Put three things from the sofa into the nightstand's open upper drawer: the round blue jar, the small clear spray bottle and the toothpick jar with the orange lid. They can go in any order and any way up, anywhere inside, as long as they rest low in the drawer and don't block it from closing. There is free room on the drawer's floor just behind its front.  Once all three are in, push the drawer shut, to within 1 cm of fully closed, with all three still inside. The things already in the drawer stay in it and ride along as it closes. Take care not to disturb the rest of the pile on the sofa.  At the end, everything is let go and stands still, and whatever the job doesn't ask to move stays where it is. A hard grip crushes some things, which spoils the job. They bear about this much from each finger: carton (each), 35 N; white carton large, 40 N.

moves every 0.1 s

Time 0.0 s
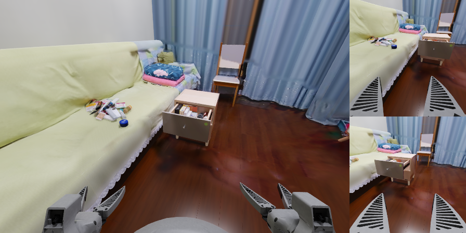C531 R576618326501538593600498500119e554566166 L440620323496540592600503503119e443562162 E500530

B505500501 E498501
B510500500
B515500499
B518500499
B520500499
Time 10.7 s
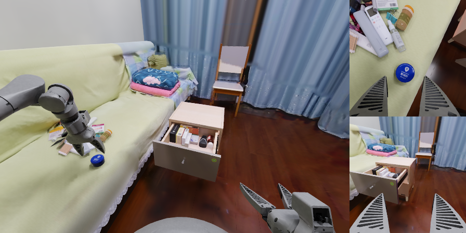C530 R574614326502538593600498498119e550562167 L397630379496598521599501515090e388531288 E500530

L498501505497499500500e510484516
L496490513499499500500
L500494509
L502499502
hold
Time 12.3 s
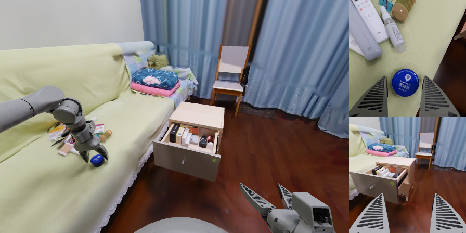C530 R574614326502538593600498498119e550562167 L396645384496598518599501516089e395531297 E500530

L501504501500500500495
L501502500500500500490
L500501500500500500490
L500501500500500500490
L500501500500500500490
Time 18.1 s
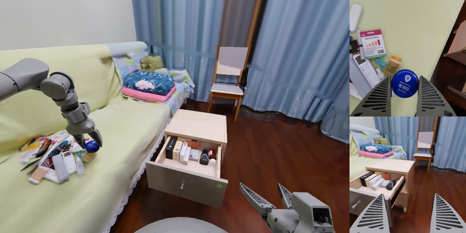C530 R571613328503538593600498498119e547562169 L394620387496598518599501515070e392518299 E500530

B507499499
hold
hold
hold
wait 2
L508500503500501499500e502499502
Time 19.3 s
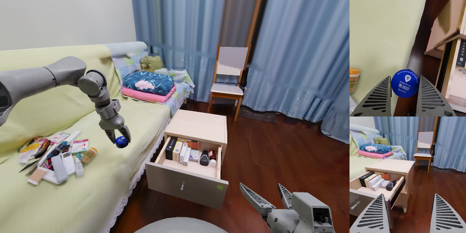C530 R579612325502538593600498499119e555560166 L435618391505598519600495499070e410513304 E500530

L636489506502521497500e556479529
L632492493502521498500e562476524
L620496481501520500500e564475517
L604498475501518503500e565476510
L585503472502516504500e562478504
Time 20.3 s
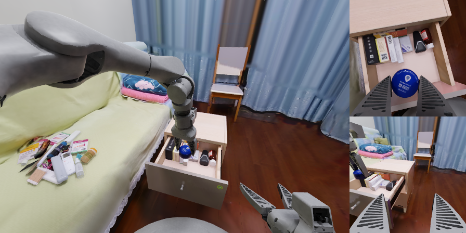C530 R579612325502538593600498499119e555560166 L517620376508598517587501451070e460495314 E500530

L502501499
L500502498
L500502498
L500502498
L499502498
L499501499
L499512499
L499523499
L500532500
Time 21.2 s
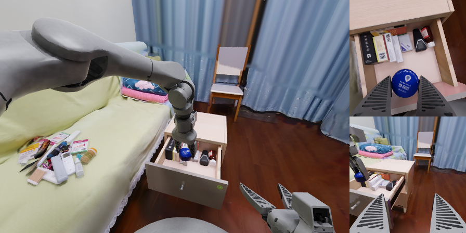C530 R579612325502538593600498499119e555560166 L517625375508598517587501451070e461498315 E500530

L501537500
L501535499
L500534500
L500536501
L500535501
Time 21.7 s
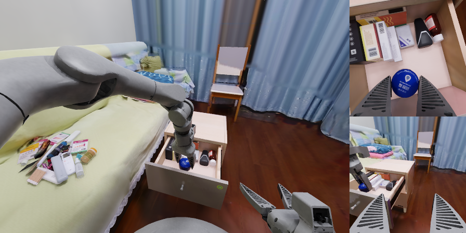C530 R579612325502538593600498499119e555560166 L517643375508598516587501451070e463508318 E500530

L501532500
L501531501
L501527501
L501522500
L501512501501500499516
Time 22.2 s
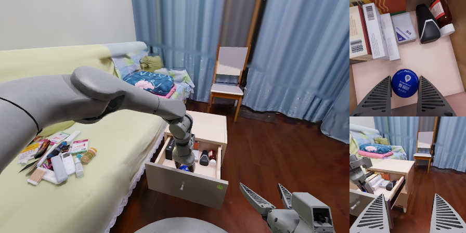C530 R579612325502538593600498499119e555560166 L518655374508598516587501451073e466517319 E500530

L500504502501500500516
L499501502501500500510
hold
L499501502
L499500503
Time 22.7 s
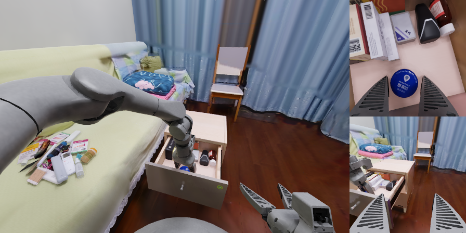C530 R579612325502538593600498499119e555560166 L518656374508598517587501451084e465516319 E500530

L499500502
L499490501
L499480501
L501461501
L502449500
L501442501
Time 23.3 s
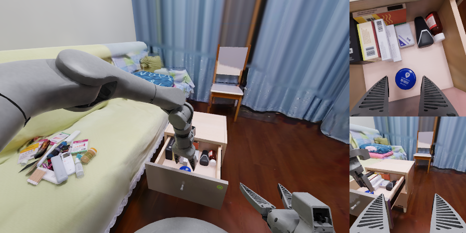C530 R579612325502538593600498499119e555560166 L517641375508598517587501451084e462508318 E500530

L500440501
L501445501500500500495
L501451501500500500495
L501471501500500500490
L501488501500500499490e495497499
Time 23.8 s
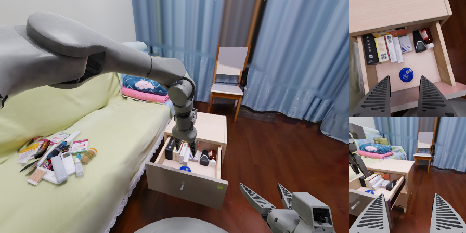C530 R579612325502538593600498499119e555560166 L518620376508598517587502452072e460496314 E500530

L501497498500501499490e495502501
L500500498499501500490
L501500498499500500490
L502499498500500500490
L502499498500500500490
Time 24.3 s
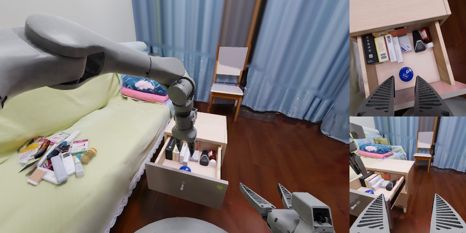C530 R579612325502538593600498499119e555560166 L517620375508598517587502451051e459496314 E500530

L501499500500500500494
hold
hold
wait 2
L492498505501498500500e496498500
L469494518502494502500e486494499
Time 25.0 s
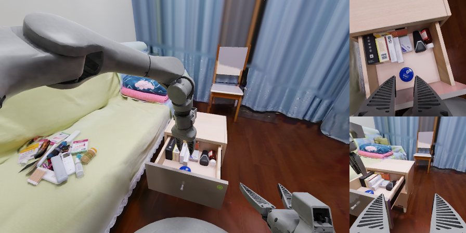C530 R579612325502538593600498499119e555560166 L515620376507598518588502453047e457495314 E500530

L435489535505488504500e473490497
L404483544507482504500e459485493
L381477545508477504500e447482487
L364473538509473504500e440482480
L355476521508470503500e434485473
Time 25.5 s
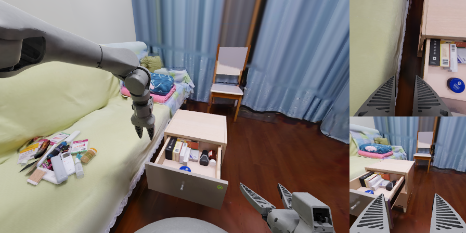C530 R579612325502538593600498499119e555560166 L459612394490595528598514489047e435489307 E500530

L356481500506468501500e431490466
L366491480504468498500e432496459
L384503463503470495500e436503455
L408514452502472493500e442509453
L434521449500476492500e450516455
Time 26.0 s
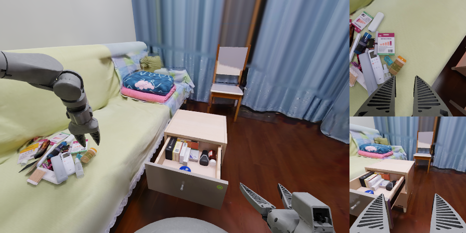C530 R579612325502538593600498499119e555560166 L399614377479595523591510540047e405489288 E500530

L457526451499480491500e460520460
L475528457499483491500e469520466
L490522468500488493500e478517474
L497513482500493495500e487511484
L500504494500497498500e495505494
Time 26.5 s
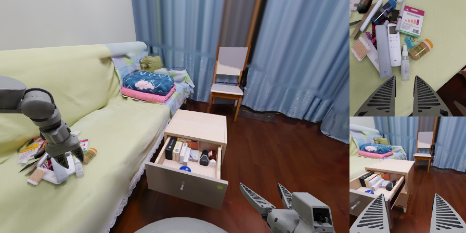C530 R579612325502538593600498499119e555560166 L389624360486598517581502558047e392497275 E500530

hold
hold
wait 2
L498512502
L496523505
L493533505
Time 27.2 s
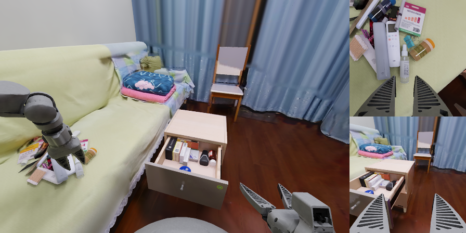C530 R579612325502538593600498499119e555560166 L389630361487598518581500559047e393499278 E500530

L492537504
L493526501499499501500
L494521501
L496521504e501514509
L497516501500500500495e499512504
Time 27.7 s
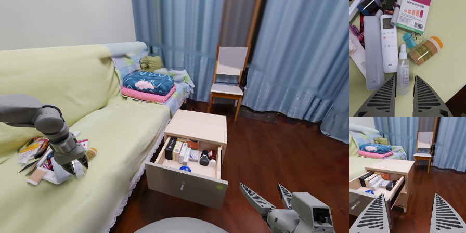C530 R579612325502538593600498499119e555560166 L388641364486597518580501560046e395503285 E500530

L496510495499500500495
L497503498500500501490
L498502499500501501490
L498501499500501501490
L498501499500500500490
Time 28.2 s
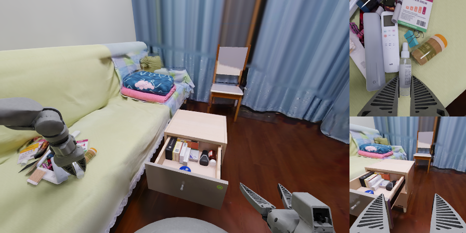C530 R579612325502538593600498499119e555560166 L387642363486597517580501560029e395505285 E500530

L499501499500500500490
L499501499500500500490
L499500499500500500490
L500500499499500500490
L500501499499501500495
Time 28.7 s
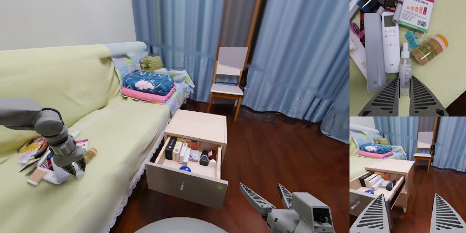C530 R579612325502538593600498499119e555560166 L386642363486597517580501560026e395504284 E500530

L501501500500501500495
L501486500500500500495
L501472500500500500505
L502454502
L502443502
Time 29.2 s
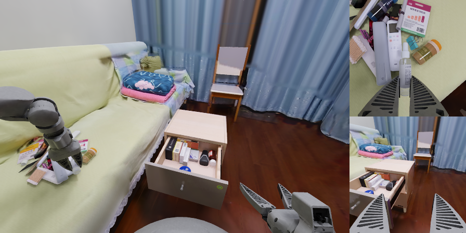C530 R579612325502538593600498499119e555560166 L386630362485598516580502560026e393501280 E500530

L502461504
L502485504
L501498500
hold
hold
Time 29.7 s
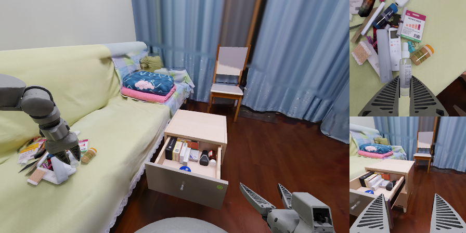C530 R579612325502538593600498499119e555560166 L387624363486597517580501559026e393498278 E500530

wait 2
L501497505501501501500e502498502
L504490518503505502500e507494508
L509481535505511505500e514488516
L519473551507517507500e522484524
L535471560507523508500e530481530
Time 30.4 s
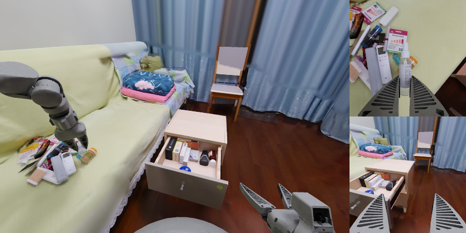C530 R579612325502538593600498499119e555560166 L393615380484595528590502544026e400493284 E500530

L553470565507527508500e539481535
L575473563506532508500e547482538
L597479556504535508500e555486538
L618488542501538507500e562491537
L633500523498539506500e567496534
